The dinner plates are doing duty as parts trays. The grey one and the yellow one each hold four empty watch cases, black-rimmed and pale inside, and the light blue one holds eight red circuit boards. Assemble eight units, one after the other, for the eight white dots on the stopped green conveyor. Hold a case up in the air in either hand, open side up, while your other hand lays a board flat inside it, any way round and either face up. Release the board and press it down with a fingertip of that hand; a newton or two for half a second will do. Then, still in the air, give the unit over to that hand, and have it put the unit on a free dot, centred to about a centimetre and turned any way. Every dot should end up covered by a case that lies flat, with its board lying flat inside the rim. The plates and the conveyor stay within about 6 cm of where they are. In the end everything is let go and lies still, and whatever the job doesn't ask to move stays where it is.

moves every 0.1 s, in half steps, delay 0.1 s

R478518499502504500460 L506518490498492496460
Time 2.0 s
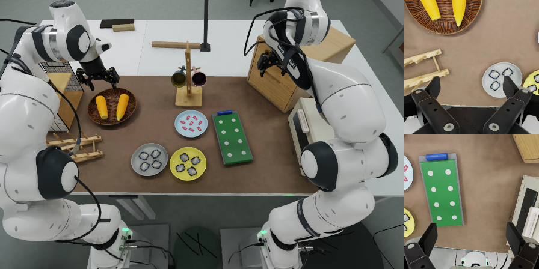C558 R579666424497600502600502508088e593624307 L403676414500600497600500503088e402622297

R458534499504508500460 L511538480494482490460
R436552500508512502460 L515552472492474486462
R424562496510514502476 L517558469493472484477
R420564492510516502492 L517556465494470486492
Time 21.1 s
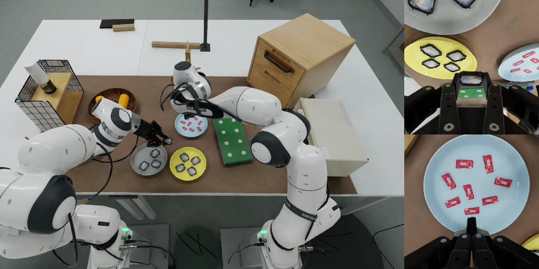C558 R486740425498600501564502423001e565646337 L463733386565576500499500600037e405622284

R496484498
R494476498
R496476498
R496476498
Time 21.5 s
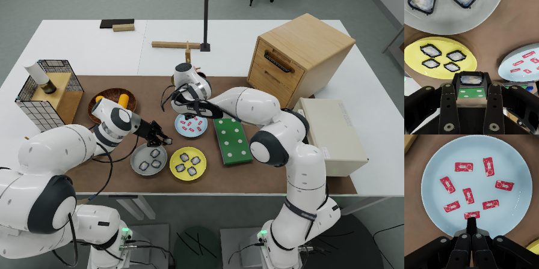C558 R487742426498600501563502423001e565647338 L463733386565576500499500600037e405622284

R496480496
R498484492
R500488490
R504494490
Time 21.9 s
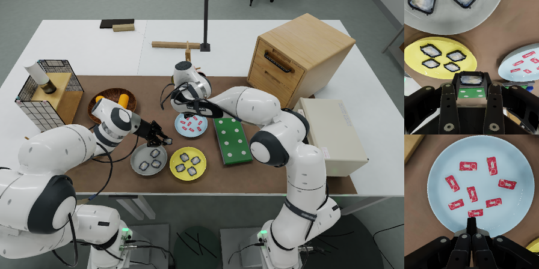C558 R486740427497600502563503423001e565647338 L463733386565576500499500600037e405622284

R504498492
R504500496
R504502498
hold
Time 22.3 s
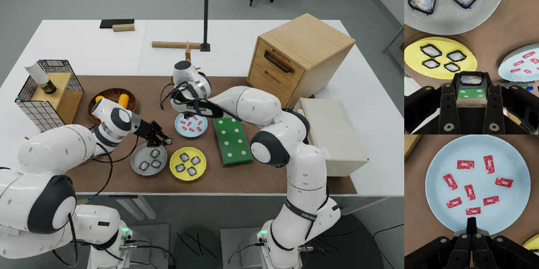C558 R486739426498600501563502422001e565646337 L463733385565576500499500600037e405622284

hold
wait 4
R502504494502484500540
R506506490506466500540
R510508488508452498540
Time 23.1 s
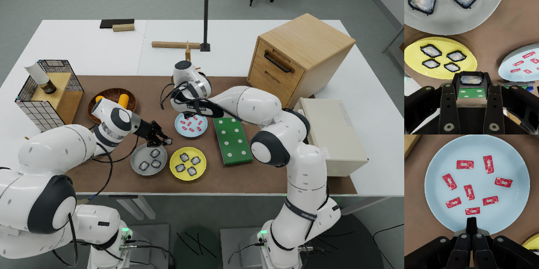C558 R486739425498600501565502424009e565646337 L463733385565576500499500600037e405622284

R516508489512444498531
R520508491514442498519
R520508491516440496506
R522506491516438496500
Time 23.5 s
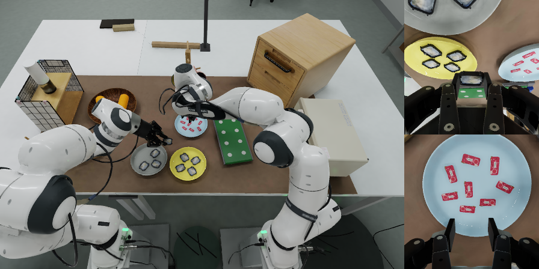C558 R487740423497600502581503442046e567644336 L463733385565576500499500600037e405622284

R520506491516438496500
R520506489516438494500
R520506491518438495500
R520506491518438495500
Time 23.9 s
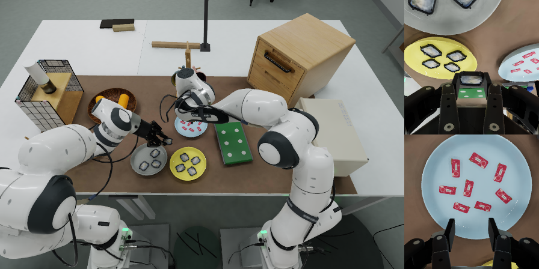C558 R488742421497600506594504467047e569641334 L463733385565576500499500600037e405622284

R520506489516438494500
R520506489516438493500
R520506491516436493500
R518506491516436493500
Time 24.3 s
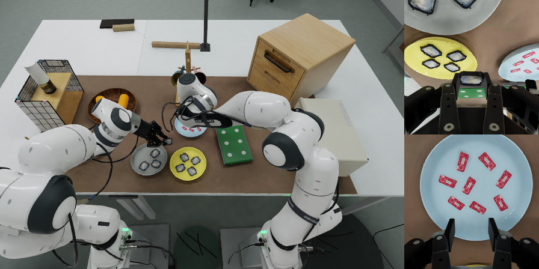C558 R490743419498599510600502499047e571639331 L463733385565576500499500600037e405622284

R518504491516438493500
R518504491516438493500
R518504491518438493500
R518504491518438491500
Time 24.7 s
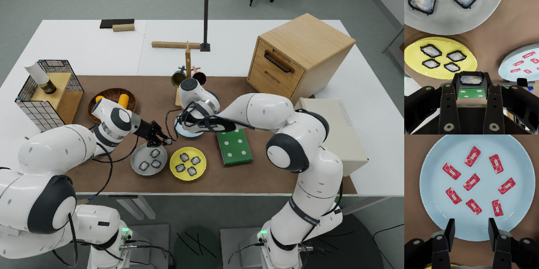C558 R492745417497599514597499524047e573637329 L463733385565576500499500600037e405622284

R516504489516438491500
R516504489516438489500
R514502490516436489500
R514502490516436489500
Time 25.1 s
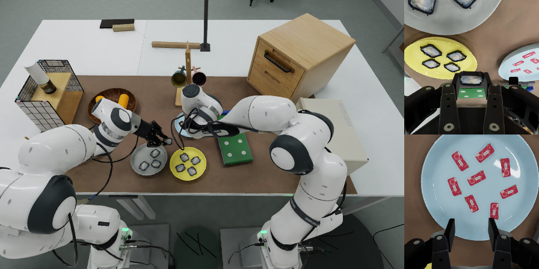C558 R494746415498598518586493550047e575635327 L463733385565576500499500600037e405622284

R514504490516438489500
R514504490516444491500
R512504490514452492500
R510502492512460494500
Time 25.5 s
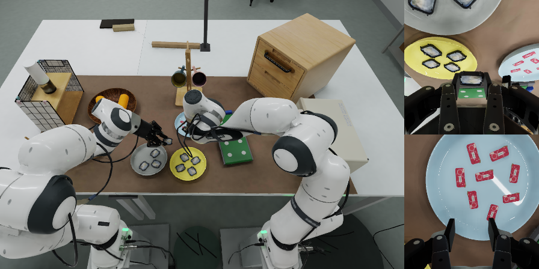C558 R496748413498598522568485572047e576634325 L463733385565576500499500600037e405622284

R508502494510472496500
R506504496508482498500
R504502500508486498500
R502500502508490500500
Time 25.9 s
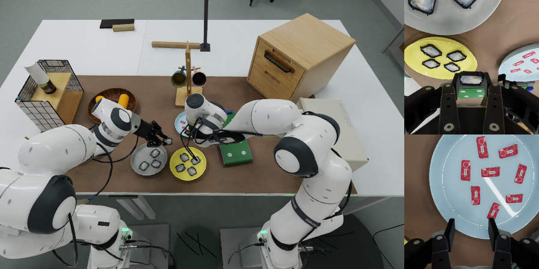C558 R497750412498597523562483577047e577633324 L463733385565576500499500600037e405622284

R500496504508490500500
R500494506508492502500
R500492506508492502500
R500492508508492502500
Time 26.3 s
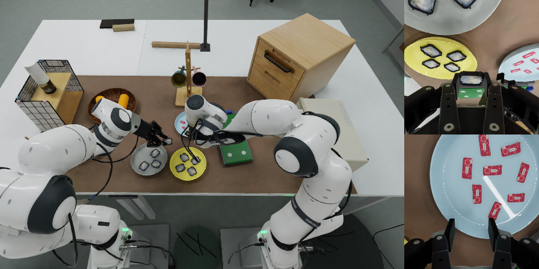C558 R497750411498597523561483577047e577633324 L463733385565576500499500600037e405622284

R500492504506492500500
R502494502504494500500
hold
hold
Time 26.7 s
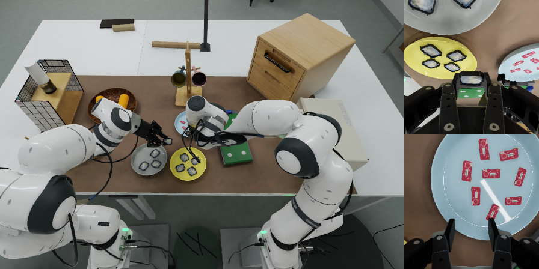C558 R497749412496597526559481579047e577632323 L463733386565576500499500600037e405622284

hold
hold
hold
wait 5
R489504518484500498477
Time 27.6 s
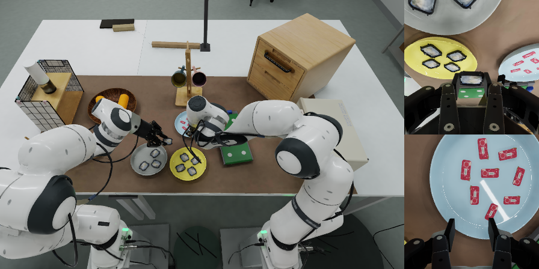C558 R497749412496596526558481579047e577632323 L463733385565576500499500600037e405622284

R483506535470500495477
R481518541454500493478
R475532541448502494494
R471534531458502499500
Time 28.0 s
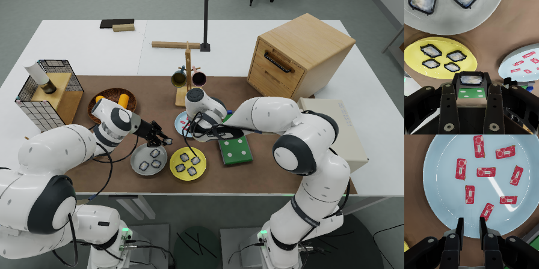C558 R499749415500599516557487581024e576635327 L463733385565576500499500600037e405622284

R472542515470500501500
R476540501478500503500
R480532491484500502500
R484518490488502502500
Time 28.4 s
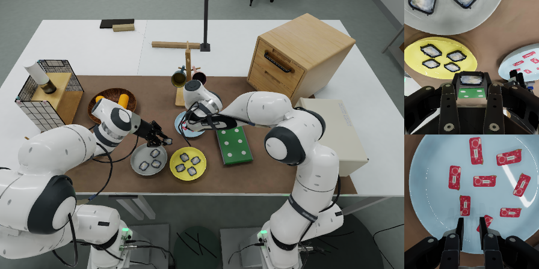C558 R497755418501600504557496582024e574642336 L463733385565576500499500600037e405622284

R486506492490502502500
R488500494490502502500
R488498494490502502500
R488498494490502502500
R488500492490502502500
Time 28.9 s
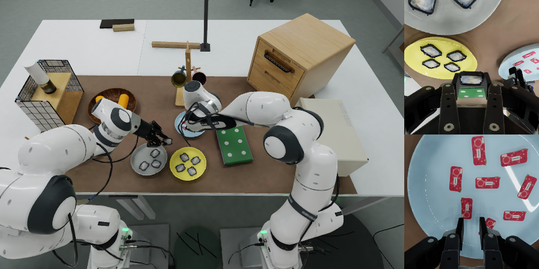C558 R497756418501600503557497582024e574643337 L463733385565576500499500600037e405622284

R488500496492502502500
R492502498
R496508500
R500514500
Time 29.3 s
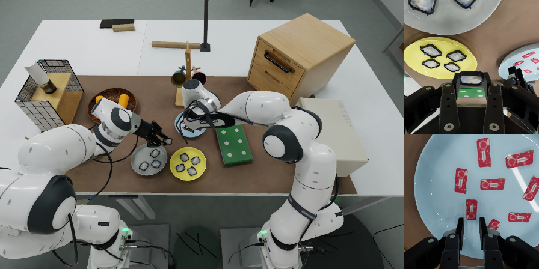C558 R495756417500600499558501581024e574644339 L463733385565576500499500600037e405622284

R500516500
R500516498
R500514500
R500510502
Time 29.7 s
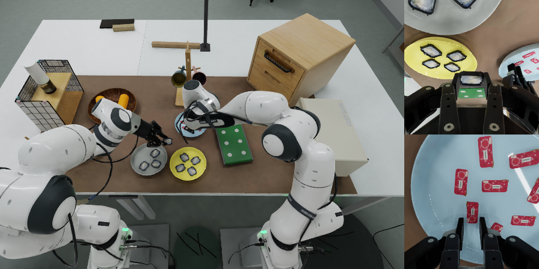C558 R495759417500600498558502581024e574645340 L463733385565576500499500600037e405622284

R500508502
R500508502
R500508502
R500508502
R500508502
R500508502
R500508502
R502508502
R502508500
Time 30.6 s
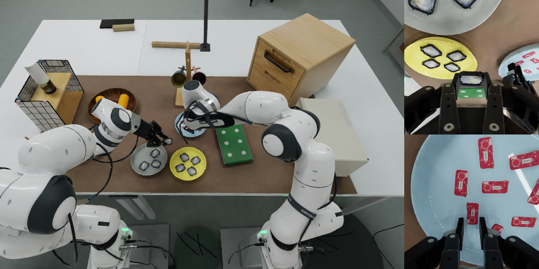C558 R495759417500600498558502581024e574645340 L463733385565576500499500600037e405622284

R504508500
R504508498
R504508498
R504508498
R504508498502500500477
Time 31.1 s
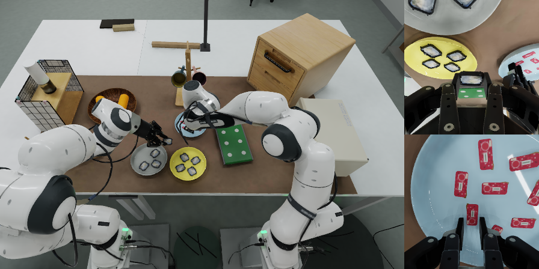C558 R495759417500600498558501582024e574645340 L463733385565576500499500600037e405622284

R504508498502500500477
R504508496502500498478
R504508492500500498488
R504508492500500498488
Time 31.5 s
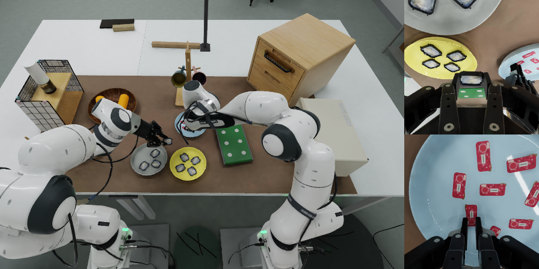C558 R495759418500600500557501582013e574645340 L463733385565576500499500600037e405622284

R504508492500502498488
R504508492
R504508492
R504508492
R504508492
R504508492
R504508492
R504490492500498498490
R504470492
R498430484500484498490
R493390478500470498490
R477354455498458498490
R470332437498452498490
R480364443496466498490
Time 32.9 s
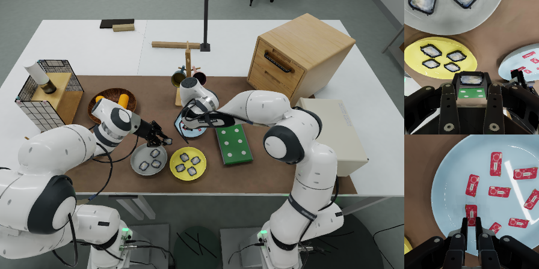C558 R490747415499600501542500591013e574642336 L463733385565576500499500600037e405622284

R470380429496464498490
R461394415496460498490
R451414406494458498490
R449424404496462498490
